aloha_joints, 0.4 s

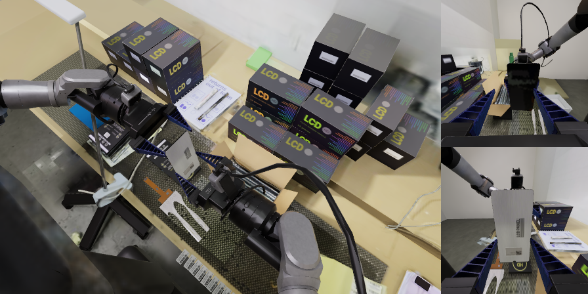R joints -30 -56 46 -92 27 -54 -20, 315 -23 200, 0 100 -4, 100 0 0, 73. L joints -26 55 -40 -93 -21 -53 22, 334 25 241, 7 -99 7, -100 -7 1, 87. Camera 176 -238 749, 37 30 -88, 63 -78 0
[-0.459, 0.956, -0.696, -1.628, -0.362, -0.927, 0.384, 0.84, -0.530, -0.977, 0.800, -1.611, 0.471, -0.941, -0.351, 0.70]

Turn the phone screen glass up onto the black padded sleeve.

[-0.479, 0.948, -0.714, -1.617, -0.370, -0.946, 0.379, 0.85, -0.523, -0.930, 0.779, -1.547, 0.442, -1.003, -0.388, 0.65]
